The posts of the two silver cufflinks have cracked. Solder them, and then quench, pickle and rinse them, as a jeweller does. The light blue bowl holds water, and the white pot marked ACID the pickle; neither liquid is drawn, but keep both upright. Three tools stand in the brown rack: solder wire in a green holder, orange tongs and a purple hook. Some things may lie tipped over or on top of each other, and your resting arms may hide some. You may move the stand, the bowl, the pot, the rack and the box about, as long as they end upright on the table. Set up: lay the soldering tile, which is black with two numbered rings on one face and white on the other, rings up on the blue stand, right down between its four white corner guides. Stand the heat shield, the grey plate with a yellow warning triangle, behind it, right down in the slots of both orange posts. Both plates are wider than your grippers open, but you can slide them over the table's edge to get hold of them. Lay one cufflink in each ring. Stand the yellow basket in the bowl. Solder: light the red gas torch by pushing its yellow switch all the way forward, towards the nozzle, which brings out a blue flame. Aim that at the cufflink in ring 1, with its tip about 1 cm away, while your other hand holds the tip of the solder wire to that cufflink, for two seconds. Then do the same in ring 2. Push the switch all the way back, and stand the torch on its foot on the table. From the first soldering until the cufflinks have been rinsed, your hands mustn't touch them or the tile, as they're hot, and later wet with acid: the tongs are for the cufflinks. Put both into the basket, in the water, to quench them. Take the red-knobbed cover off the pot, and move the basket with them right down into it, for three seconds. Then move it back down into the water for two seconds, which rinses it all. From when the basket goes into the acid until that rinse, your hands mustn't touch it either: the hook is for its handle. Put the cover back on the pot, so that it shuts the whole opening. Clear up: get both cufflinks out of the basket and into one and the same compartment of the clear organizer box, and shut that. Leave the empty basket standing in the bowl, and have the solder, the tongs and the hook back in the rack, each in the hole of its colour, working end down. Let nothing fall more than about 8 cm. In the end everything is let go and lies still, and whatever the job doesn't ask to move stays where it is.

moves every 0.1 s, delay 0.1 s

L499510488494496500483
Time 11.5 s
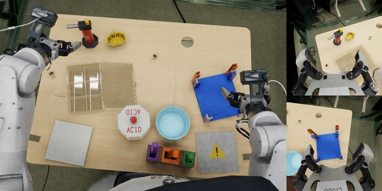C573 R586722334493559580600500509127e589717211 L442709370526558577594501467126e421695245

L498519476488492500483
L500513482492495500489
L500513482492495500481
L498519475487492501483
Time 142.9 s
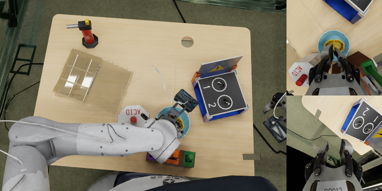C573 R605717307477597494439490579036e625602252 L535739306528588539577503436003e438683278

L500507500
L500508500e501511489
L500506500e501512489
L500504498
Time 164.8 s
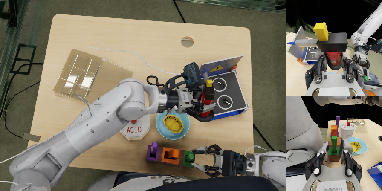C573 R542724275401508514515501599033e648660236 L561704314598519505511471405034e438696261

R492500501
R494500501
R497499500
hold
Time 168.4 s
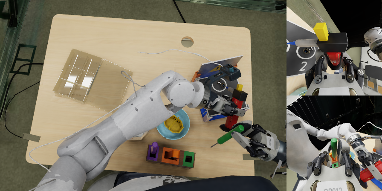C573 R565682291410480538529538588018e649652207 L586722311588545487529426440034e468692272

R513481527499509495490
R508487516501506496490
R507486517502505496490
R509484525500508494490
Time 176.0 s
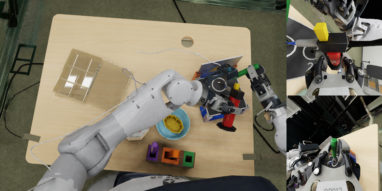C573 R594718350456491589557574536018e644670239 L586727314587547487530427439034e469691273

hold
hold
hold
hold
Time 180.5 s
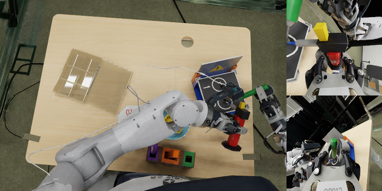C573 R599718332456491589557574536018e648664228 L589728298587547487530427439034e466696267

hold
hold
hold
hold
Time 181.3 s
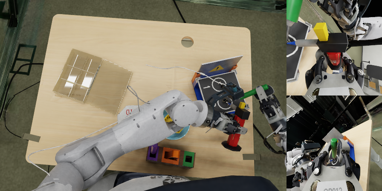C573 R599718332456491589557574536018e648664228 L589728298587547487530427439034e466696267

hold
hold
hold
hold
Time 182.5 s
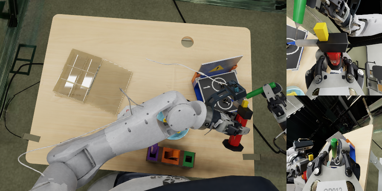C573 R600708330451490586559570541018e650658223 L585715298590543493526434429034e459697267

R480494482505492496490 L481494513511500496490
R481497481505492495490 L481494512510500496490
R476496477506490494490 L478491516514500494490
R481497482504492495490 L481493514511500495490
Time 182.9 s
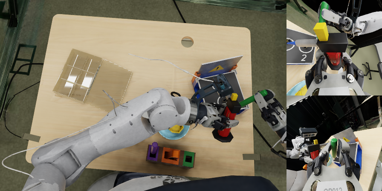C573 R590705322438487578558560556018e650656221 L577711304593537500521447418034e449696266

R481496482505492495490 L481493513511500496490
R477496478507491494490 L478491515514500494490
R482497482505493495490 L481494514510500495490e485500493
R481499481505492495490 L481494513510500496490e487500493
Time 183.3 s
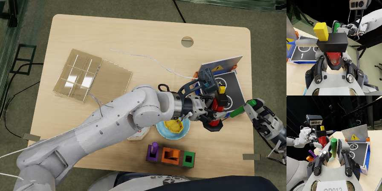C573 R581704314428487568555550567018e650656220 L568708310596529505517461409034e441695264

R476499477506490493490 L478491516514500494490
R481499482505493495490 L480494514511499495490
R481498482505493495490 L491499506504499498490
R476499478506490494490
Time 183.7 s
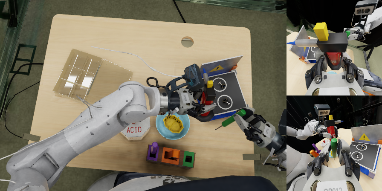C573 R573704305419488558550539577018e650655219 L561705315597522510515474405034e436695262

R481499482505492495490
R481498482505493495490
R476499477507490493490
R480498482505492495490
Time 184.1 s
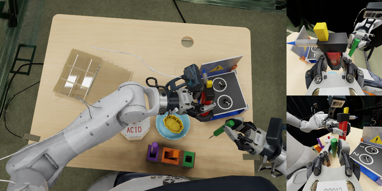C573 R564704297411492546542528586018e650655219 L561705315597521510515474405034e436695262

R481497484505493495490
R476497478507490494490
R480497483506492495490
R481497484506492495490
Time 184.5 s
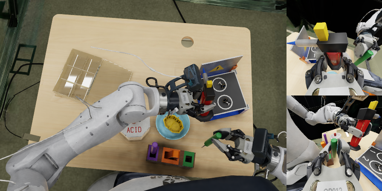C573 R555704288406496534533518593018e650655219 L561705315597521510515474405034e436695262

R479497482506491495490
R480496483506492495490
R488497491504496497490
R490497493503497498490
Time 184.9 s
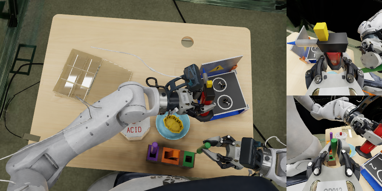C573 R547704281403501523523509597018e650655219 L561705315597521510515474405034e436695262

R490499491503496497490
R490497491503496498490
R491497493503497498490
R493498495502497499490
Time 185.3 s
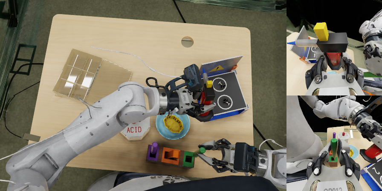C573 R544704278402504519519505598018e650655219 L561705315597521510515474405034e436695262

R494498496502497499490
R494498496502498499490
R494498496502498499490
R494498495502498499490
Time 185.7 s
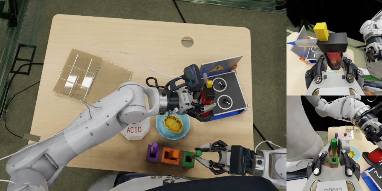C573 R542704276401505516516502599018e650655220 L561705315597521510515474405034e436695262

R496498497
R498498499
hold
hold
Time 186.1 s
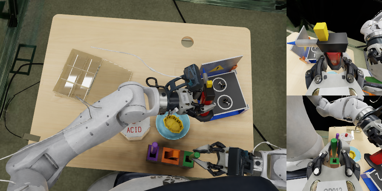C573 R540704275401506515515501599018e650656220 L561705315597521510515474405034e436695262

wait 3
R500512500
R500524500
R501530499
R501527499
R501523499
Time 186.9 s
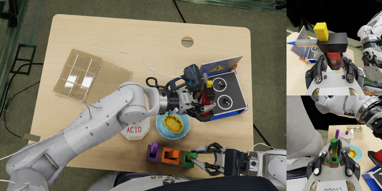C573 R540712275401506514514499599018e649659224 L561705315597521510515474405034e436695262

R501514499
R501511499
R500512499
R500512499
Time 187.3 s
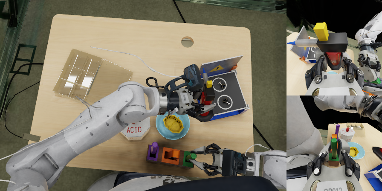C573 R540717275401506514514500599018e649662226 L561705315597521510515474405034e436695262

R501509499
R501509499
R501512499
R501514498
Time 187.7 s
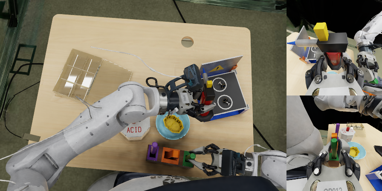C573 R540719275401503514514500599018e648664228 L561705315597521510515474405034e436695262

R502517498498500497490
R503518498498500496490
R504518498498501495490
R505518497498501495490
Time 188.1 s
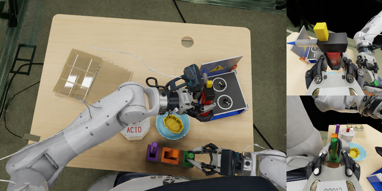C573 R539720275401503514514500599018e648665229 L561705315597521510515474405034e436695262

R504510498
R503504499
R502503499
R502503499
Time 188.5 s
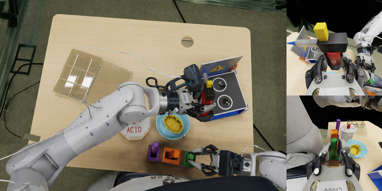C573 R540723275401506514515500599018e648665229 L561705315597521510515474405034e436695262

R502503499
R502503499
R502503499
R502503499
R502503499
R501502500
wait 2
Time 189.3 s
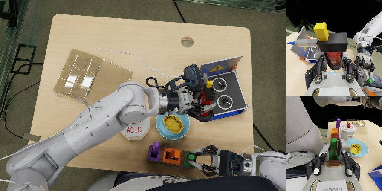C573 R540723275401507515515501599018e648665229 L561705315597521510515474405034e435695262

hold
R500500500500500500519 L490506510
R500500500500500500519 L481513519
R500499500501500500515 L475518527
L475518526499499501490
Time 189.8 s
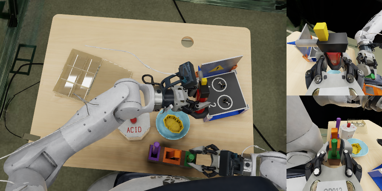C573 R540724275401507515515501599034e648665229 L557708318597521509514475404034e434694263

R499498500 L475517526
R499497500 L475517526
R499497500 L485510516
R499497500 L494504508
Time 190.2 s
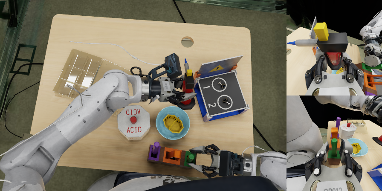C573 R541724275401507515515500599035e648664228 L548715327597521509514474405034e433692264

R513495498 L499499502
R528493495 L499499502
R531495498 L499499502
R520485506499500497500 L499499502
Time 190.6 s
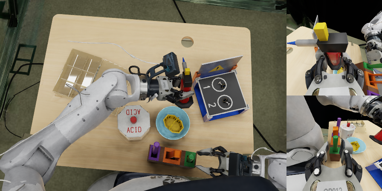C573 R547722273401506514514501599035e649661225 L547715328597522509515474405034e433692264

R512473513498500495500 L499499502
R507469515499500497500
R501470515499499496500
R496469517499499494500
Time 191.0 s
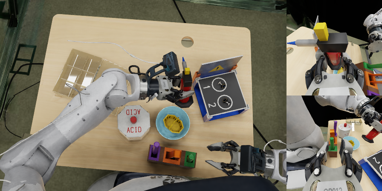C573 R553714277402513514514505599035e650655219 L547715328597522509515474405034e432692265

R494464519500499495500
R496474512500499497500 Le497496503
R496475512500499496500 Le497496504
R495471516498499494500
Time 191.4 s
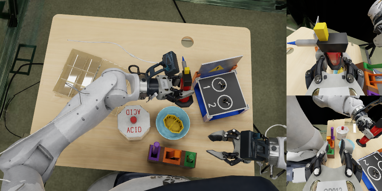C573 R551703283403521512514507599035e651652217 L547715328597521510515474405034e432692265

R494465519499499494500
R495475513501499496500
R493479516500498495500
R492479523497498492500
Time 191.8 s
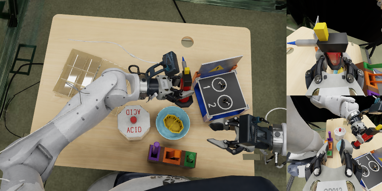C573 R550694289405529511514510598035e650652219 L547715328597522509515474405034e432691265

R491475529498498491500
R494482521500499494500
R494489523499499493500
R492493531496499489500
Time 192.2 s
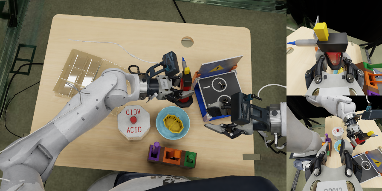C573 R547688298409541507514513598035e649655229 L547715328597522509515474405034e432691265

R490490534496498489500
R490492535496498490500e483510548
R490496537496499489500e478509549
R489497534495499490500
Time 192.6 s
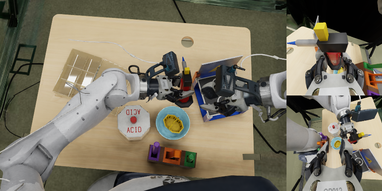C573 R544687311417556502514519597035e644657247 L547715328597522509515474405034e432691265

R490499533495499490500
R491501534496499489500 Le497496503
R491502532496499490500 Le497496503
R493500520497500494500
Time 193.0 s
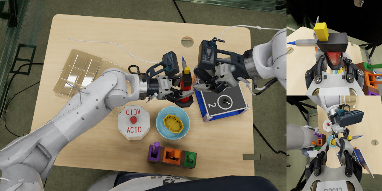C573 R541688324427569495516523596035e634656264 L547715328597521510515474405034e431691266

R495501516498500495500
R496503516498499494500
R494502516498499495500
R495501513498500496500e487483513
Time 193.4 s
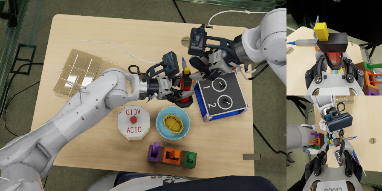C573 R539689331434574492518526595035e627654273 L547715328597522509515474405034e431690266

R496500510498500497500e490481510
R499501509499500497500
R498501508499500497500
R497500506
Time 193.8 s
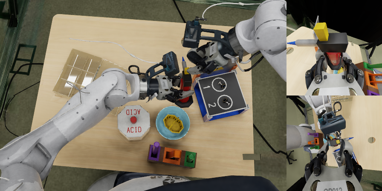C573 R538690335437577490519528594035e622649277 L547715328597522509515474405034e431690266

R497499506500499498500e492486506
R498500506499499498500e491483506
R499500505
R499500503
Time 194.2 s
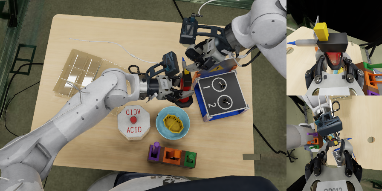C573 R537691337439579489519528594035e619645279 L547715328597522509515474405034e431690266

R498499501
R498498500
R498498500
R498498500
R498498500
R498498500
R498498500
hold
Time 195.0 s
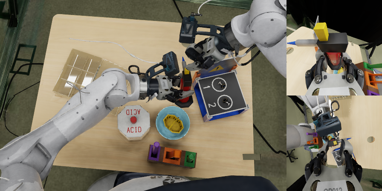C573 R537691337439579489519528594035e619645279 L547715328597522509515474405034e431690266

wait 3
R501511498500501499500
R502521495
R503518494
R502511491499501499500
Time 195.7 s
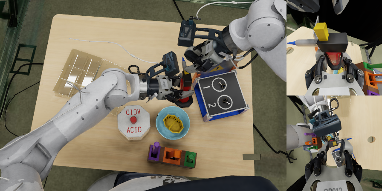C573 R537695337440579490520528594035e620646278 L547715328597522509515474405034e431690266

R502508488
R503505484e512495491
R503501485e511493492
R502498488
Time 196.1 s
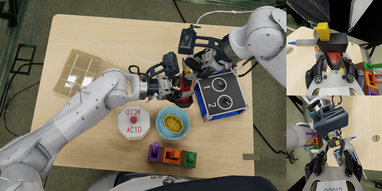C573 R538697332440579490521528594035e623646276 L547715328597522509515474405034e431690266

R501499493
R501499494
R501499493
R501498492
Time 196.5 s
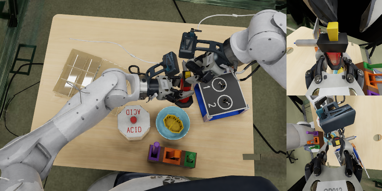C573 R538696330440580490521528594036e625645274 L547715328597522509515474405034e431690266

R501498492
R501498492
R501499493
R501500496e503494497
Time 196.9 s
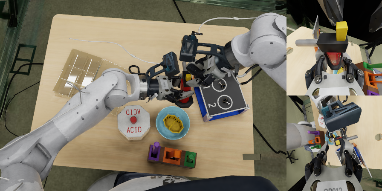C573 R538695327440580490522528594036e627644273 L547715328597521509515474405034e431690266

R500500497e501494499
R500501497
R499501498
R499501498
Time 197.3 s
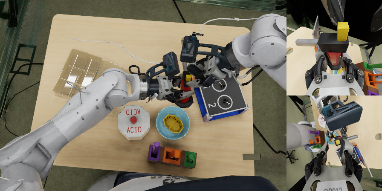C573 R538695327440580490522528594037e627643273 L547715328597521509515474405034e430690266

R500501498
R500501498
R500501498
R500501498
R500500498
R500500498
R500500498
R499500498
R499491504 L487501509501495501490
R499481510 L475501518502490502490
R499475514502500501500 L468502523502488503490
R505486518507499501500 L473500515502491502490
R509497518510496501500 L474500515502491501490
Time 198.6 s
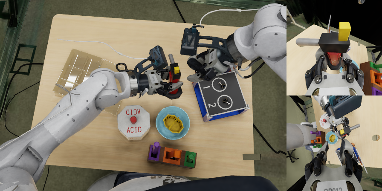C573 R538689330440579490520526594037e625641274 L537716337594524524530477407034e425689263

R511502516511496502500 L474501516502490501490
R511504516511496502500 L474501515502490502490
R511506514510496502500 L474500515502490502490
R510506514510496502500 L474500516502490502490
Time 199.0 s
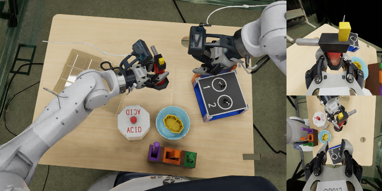C573 R542690336439579499512511599037e627642273 L524716346588526540545481413034e420688259

R512506512510496502500 L474502515502490502490
R511506510510495502500 L474502516503491501490e495503489
R510506509510495502500 L475502516502491501490e497503490
R507507501508493502500 L474503517501489501490
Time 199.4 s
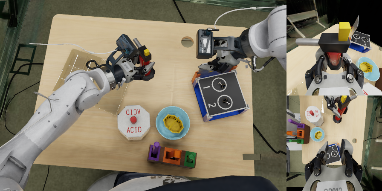C573 R546692341437577506504495600037e629645271 L512716354579526555559485421034e417688256

R506507494507492501500 L474503516502490502490
R506508492507492500500 L475503516502491502490
R505508486506491500500 L474503517502490502490
R508509479505489498500e504451490 L473504518502489502490
